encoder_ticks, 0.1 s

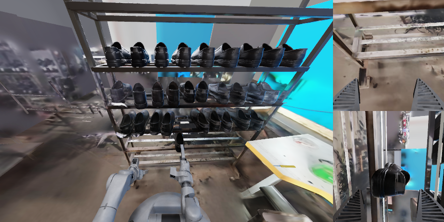R joints -61 -11 -44 -75 -62 -39 -32, 518 -99 -139, 99 -3 -15, 15 0 99, 119. L joints 68 1 0 -103 0 54 0, 438 234 -281, 52 0 -86, -1 -100 -1, 119. Base. Camera 44 25 559, 84 0 -54, 0 -100 1
1356,1925,1548,1195,1344,1606,1686,119,2820,2056,2048,880,2049,2657,2043,119,0,0,2048

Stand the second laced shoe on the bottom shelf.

1337,1901,1548,1146,1335,1597,1707,120,2820,2056,2048,880,2049,2657,2043,119,0,0,2048
